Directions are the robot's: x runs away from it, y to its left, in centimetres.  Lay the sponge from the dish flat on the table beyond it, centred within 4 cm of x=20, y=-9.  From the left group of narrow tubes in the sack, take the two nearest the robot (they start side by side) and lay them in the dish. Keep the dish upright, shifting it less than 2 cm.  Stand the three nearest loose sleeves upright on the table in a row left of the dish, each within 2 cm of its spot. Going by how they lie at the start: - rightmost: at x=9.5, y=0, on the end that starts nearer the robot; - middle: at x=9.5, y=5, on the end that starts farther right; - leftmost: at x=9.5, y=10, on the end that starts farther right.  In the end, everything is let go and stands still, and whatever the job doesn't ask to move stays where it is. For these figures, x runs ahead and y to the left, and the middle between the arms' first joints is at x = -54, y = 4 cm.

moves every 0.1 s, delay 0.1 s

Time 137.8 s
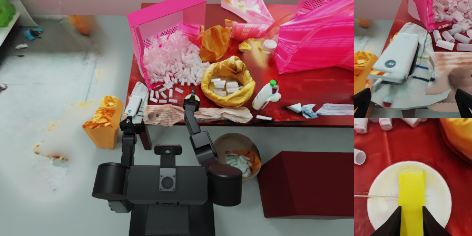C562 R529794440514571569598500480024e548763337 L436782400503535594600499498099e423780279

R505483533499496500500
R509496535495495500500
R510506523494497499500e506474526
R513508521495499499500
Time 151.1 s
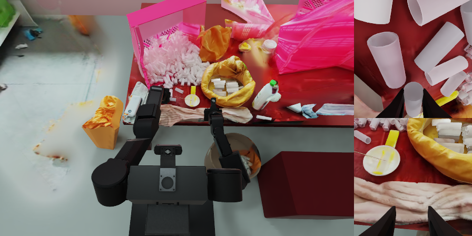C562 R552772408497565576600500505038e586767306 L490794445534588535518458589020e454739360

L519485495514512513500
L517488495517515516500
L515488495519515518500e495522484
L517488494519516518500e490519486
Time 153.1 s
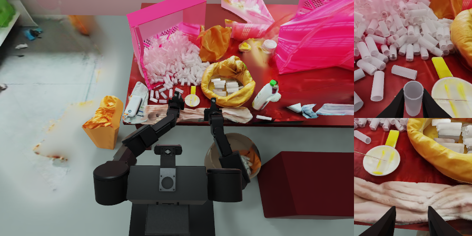C562 R552772408497565576600500505038e586767306 L506782442522529593597498477020e439752351

L505508493
L504507494
L504507494
L504507494
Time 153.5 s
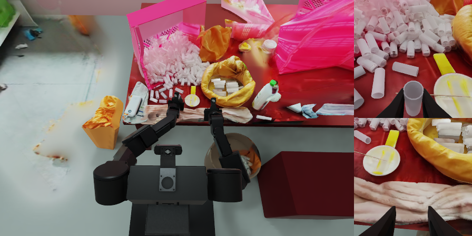C562 R552772408497565576600500505038e586767306 L506783442522530593597499477020e439753351

L504506495
L504502497
L502500498
hold
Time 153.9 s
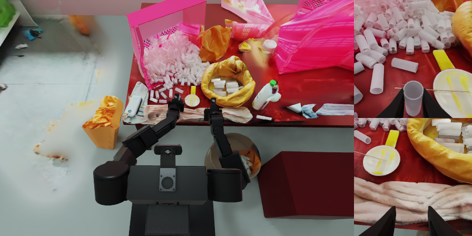C562 R552772408497565576600500505038e586767306 L506785441523531592597499476020e439753350

L502500499
L502499499
hold
L501503500
L502506499
L500509500
L500509500
L501509500
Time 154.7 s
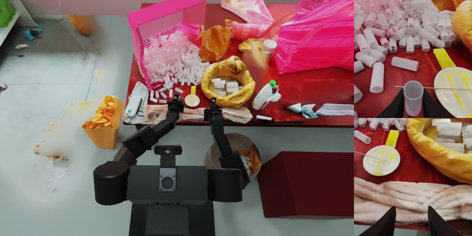C562 R552772408497565576600500505038e586767306 L506787441523530593597500476020e439754350

L503508499
L502507499
L502504500
L501502501499499500514
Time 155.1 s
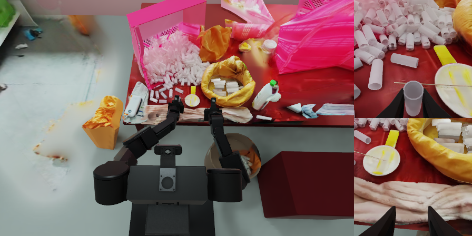C562 R552772408497565576600500505038e586767306 L506789440523530593597501476020e440754350

hold
L502500501500500499496
L501500501500500499495
hold
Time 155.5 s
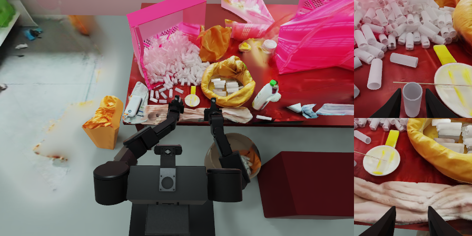C562 R552772408497565576600500505038e586767306 L507789440523530593597501476026e440754350

hold
hold
hold
hold
L500499500500500500513
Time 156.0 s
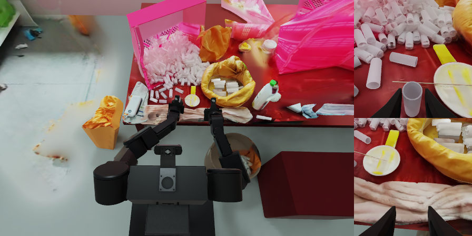C562 R552772408497565576600500505038e586767306 L507789440523531592597500476027e440754350

L500499500500500500513
L501499500500500500507
hold
hold
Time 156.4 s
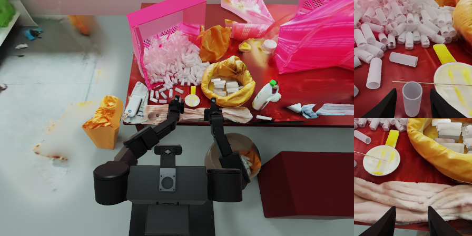C562 R552772408497565576600500505038e586767306 L507789440523531592597500476039e440754350

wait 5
L498491496
L496484490
L493476487499498496495
L485479485495496493495
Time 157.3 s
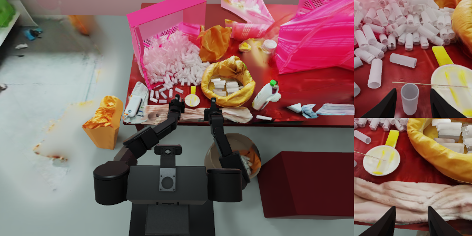C562 R552772408497565576600500505038e586767306 L507786439521533592598499478038e439754349

L479483488490492488495
L475482493487488483500
L475483499486485481500
L476490501485485481500
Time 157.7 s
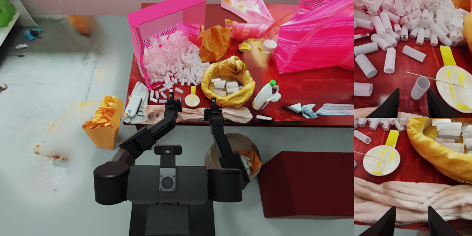C562 R552772408497565576600500505038e586767306 L498780435514549586597477498032e435756347

L479497502484485481500
L482499502484485481500
L487497503485485481500
L485498505485485481500
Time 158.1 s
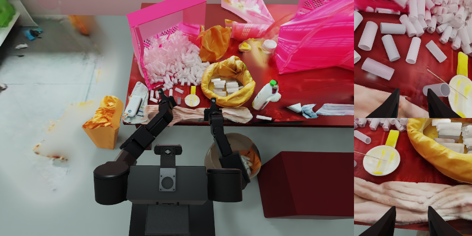C562 R552772408497565576600500505038e586767306 L490782434511565575588458524032e435757347

L482498507484485482500
L477498509484484483500
L478498510484484483500
L479501507483484482500
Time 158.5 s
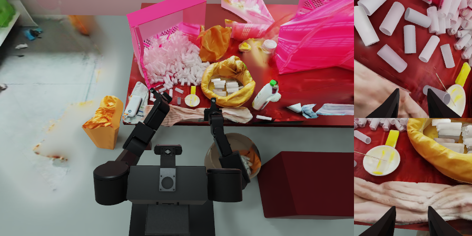C562 R552772408497565576600500505038e586767306 L484783435515579559567448553032e438755348

L479501507483483482500
L479502507483483482500
L480502507482484482500
L480503506482484482500
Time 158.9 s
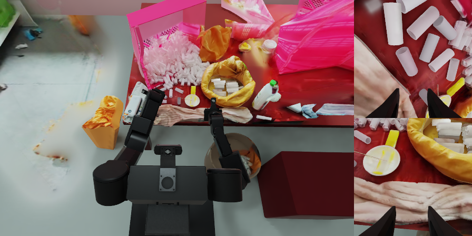C562 R552772408497565576600500505038e586767306 L477784437525587542539451578032e440751353

L482505507483486484500
L486508505484487485500
L493515505489491490500
L501521505493495494500
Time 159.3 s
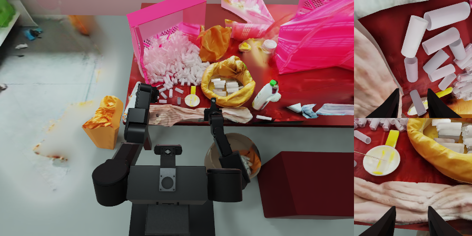C562 R552772408497565576600500505038e586767306 L471786440537588529514464592032e441744358

L505517499495498497500
L504507498497500498500
hold
L498498502
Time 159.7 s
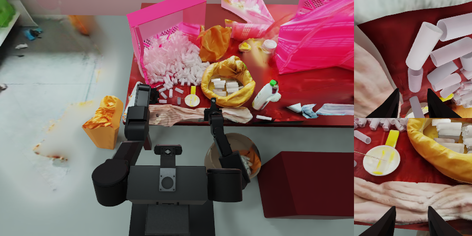C562 R552772408497565576600500505038e586767306 L472791440540588525510468594032e442742359

L498497502
L498497502
L498497502
L498498502
L498499501
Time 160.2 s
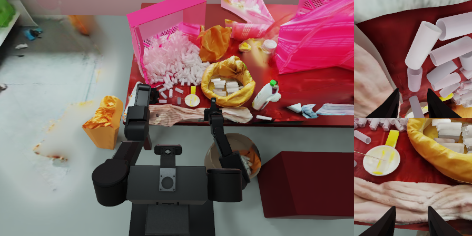C562 R552772408497565576600500505038e586767306 L472791440540588526510468594032e442742360

hold
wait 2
L502507502
L504512504
L504512502
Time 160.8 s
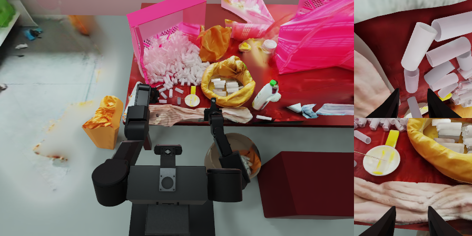C562 R552772408497565576600500505038e586767306 L472792441540588527510467594032e442741360

L504510500
L505509500
L505509500
L505506499
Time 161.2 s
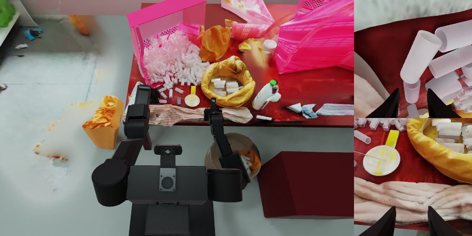C562 R552772408497565576600500505038e586767306 L472796442540588526510467594032e442739361

L505505500
L506505501
L506506500
L506504500
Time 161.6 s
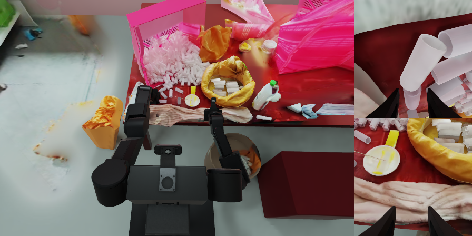C562 R552772408497565576600500505038e586767306 L473798443540588526510467594032e442738362

L505502498
L504500499
L503499500
L503500500
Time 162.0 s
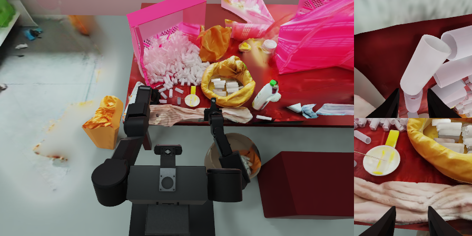C562 R552772408497565576600500505038e586767306 L473798443540588526510468594032e442737363

L503500500
L503500499
L503500499
hold
hold
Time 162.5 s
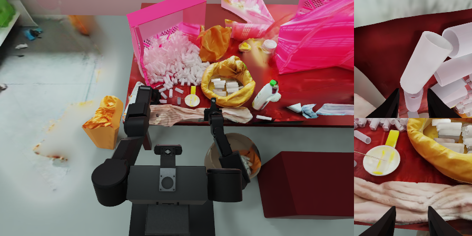C562 R552772408497565576600500505038e586767306 L474798443540588526510468594032e442737363

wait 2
L501501500
L502501500
L502501500501500500495
L502502500500500500495e500501500
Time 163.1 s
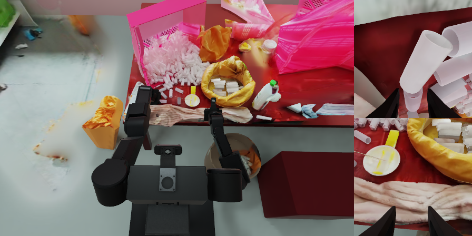C562 R552772408497565576600500505038e586767306 L475798443540588526510468594030e442737363

L501502500500500500495
L501502500
L500503499
L501502498
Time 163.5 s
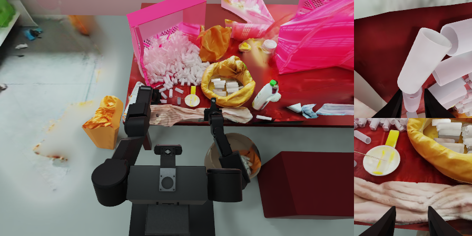C562 R552772408497565576600500505038e586767306 L475799443540588526510467594025e443737363

hold
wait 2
L500499501500500500495
L500499501500500500495
L500499500500500500495
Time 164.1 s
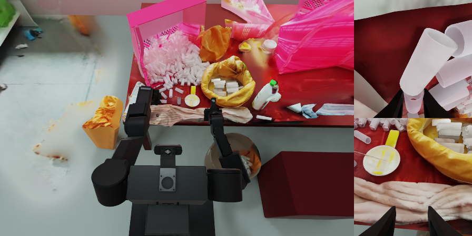C562 R552772408497565576600500505038e586767306 L475799443540588526510468594021e443737363

L499500500500500500495
L499500501500500500495
L499501500500500500495
L499500499500500500508
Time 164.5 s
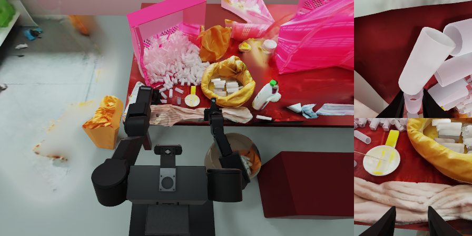C562 R552772408497565576600500505038e586767306 L475799443540588526510468594020e443736363

hold
hold
L499499502
hold
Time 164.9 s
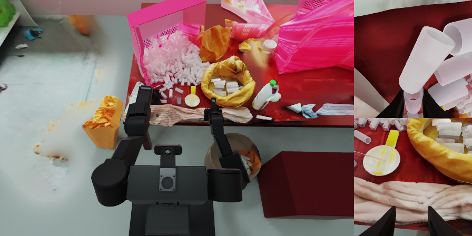C562 R552772408497565576600500505038e586767306 L475799443540588526510468594020e443736363

hold
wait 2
L502490501502501502500
L504480501503502504500
L508478502508505507500
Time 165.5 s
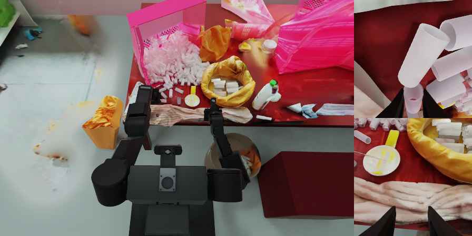C562 R552772408497565576600500505038e586767306 L475795443539588527511467594020e443738362

L511481501509508508500
L511488498512511512500
L510491498515513516500
L514494496516515517500
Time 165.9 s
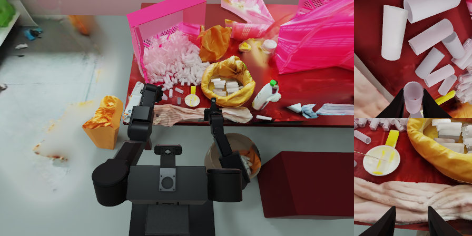C562 R552772408497565576600500505038e586767306 L477789444531589535526457587020e446743359

L515495496516516517500
L514493497517516518500
L510493496517515518500e487512491
L511494495516515517500e484509492
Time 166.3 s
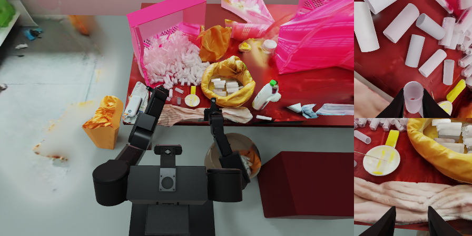C562 R552772408497565576600500505038e586767306 L484786443519584550554448566020e445749354

L502495497516515519500
L502496497516514519500
L506497495516515519500
L507499494515515518500
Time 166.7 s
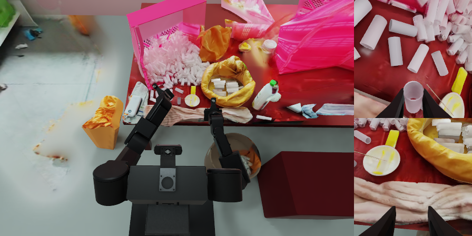C562 R552772408497565576600500505038e586767306 L488782442512574567578451539020e440752352

L504500495515515518500
L503503496515515518500
L502506496515514519500
L502510496514514519500
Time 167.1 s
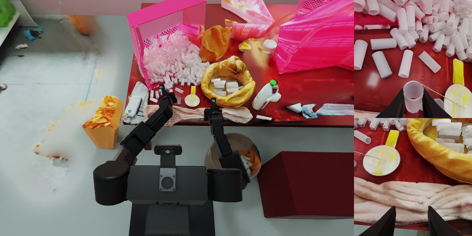C562 R552772408497565576600500505038e586767306 L492779442512558581594466510020e435753351

L503512496514514518500
L500513497513512517500
L497518496511511517500
L496524497507507513500
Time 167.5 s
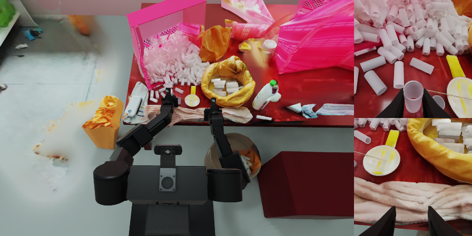C562 R552772408497565576600500505038e586767306 L496778441518540590598488485020e431753350

L491533499502503509500
L490527499500500506500
L490519498498499504500
L494511498
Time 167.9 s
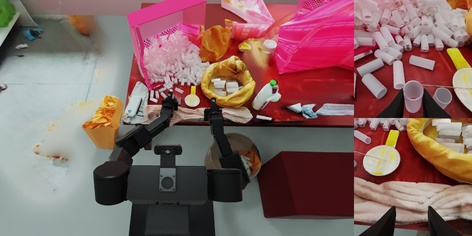C562 R552772408497565576600500505038e586767306 L496784441520536591598498479020e430753350

L494509499
L494509499
L494509499
L494508500
L495507500
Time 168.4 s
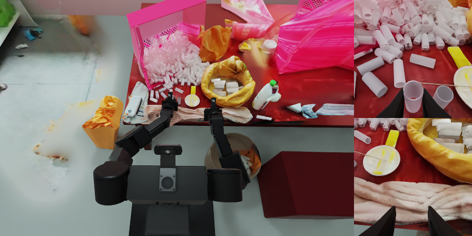C562 R552772408497565576600500505038e586767306 L496785441520537591598499479020e430753350

L496504500
L497503499
hold
hold
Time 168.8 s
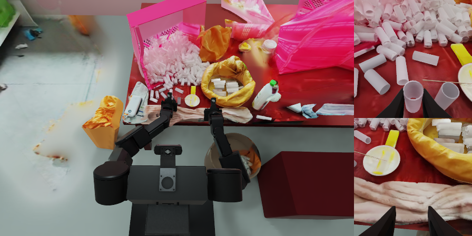C562 R552772408497565576600500505038e586767306 L495786441519537591598500480020e430753350

hold
hold
L502503501
L502506501
L502508500
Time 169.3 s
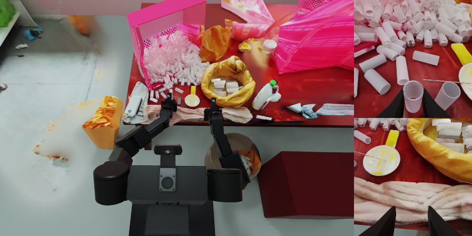C562 R552772408497565576600500505038e586767306 L494787441519537591598500480020e430753350

L503508499498500499500
L504509500
L504506501
L506506500
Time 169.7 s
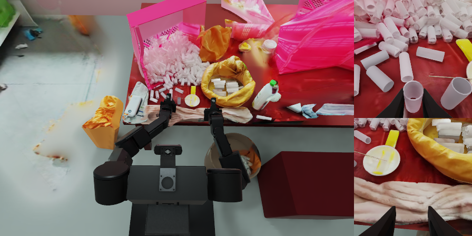C562 R552772408497565576600500505038e586767306 L493790442518538591598502480020e430753349

L508504499
L508503498
L507502498
L507500499499500498514
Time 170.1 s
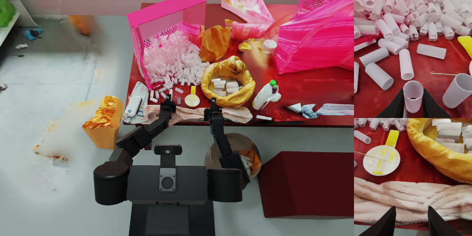C562 R552772408497565576600500505038e586767306 L493791442518538591598502480020e431754349

L507500499
L507500499499500498496
L507499499499500498495
L506499499
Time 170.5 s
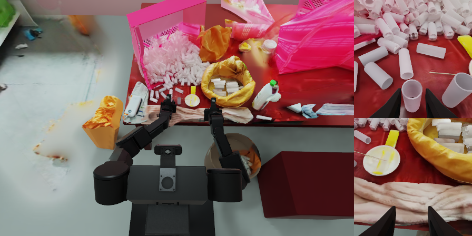C562 R552772408497565576600500505038e586767306 L494792441518538591598501480023e431754349

L503499500
hold
hold
hold
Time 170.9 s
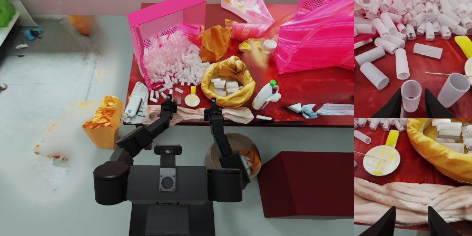C562 R552772408497565576600500505038e586767306 L495792441519538590598500479027e432754349

L500500500500500500513
L500500500500500500513
L500500500500500500508
hold
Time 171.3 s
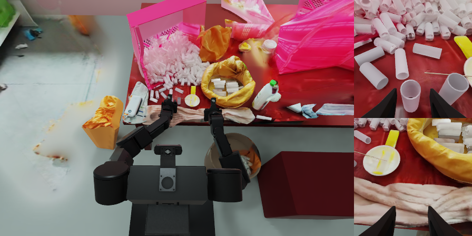C562 R552772408497565576600500505038e586767306 L495792441519538590598500479039e432754349

hold
hold
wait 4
L498493496
L497486491
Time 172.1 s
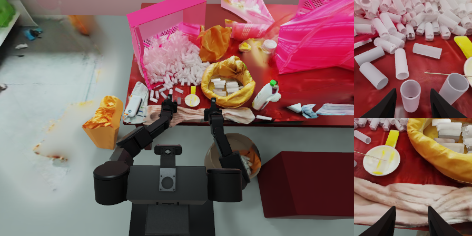C562 R552772408497565576600500505038e586767306 L494792441518539590598500480039e431754349

L494476487499499497495
L487472487497498495495
L478473491492494490495
L474474495488490486500
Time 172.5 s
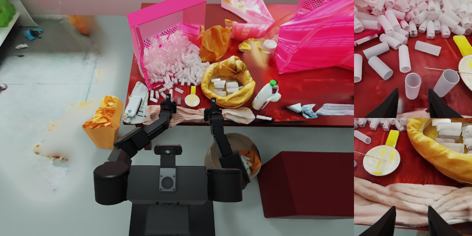C562 R552772408497565576600500505038e586767306 L492787436516546587599494484034e427754348

L474477502487488484500
L476483505486488484500
L474487509486487484500
L476487511486487484500
